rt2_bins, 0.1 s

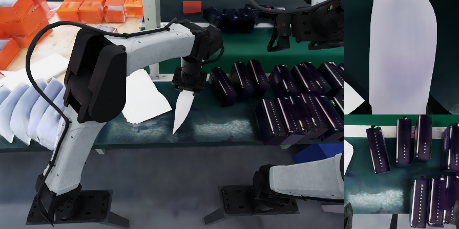R 278 -303 305, 49 0 -87, 2 -100 1, 98. L 346 -86 75, 21 -6 -98, -29 -96 -1, 37. Camera -83 -3 549, 57 -4 -82, -4 -100 2

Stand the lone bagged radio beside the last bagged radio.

0 128 128 128 128 128 128 0 129 132 140 128 128 128 255
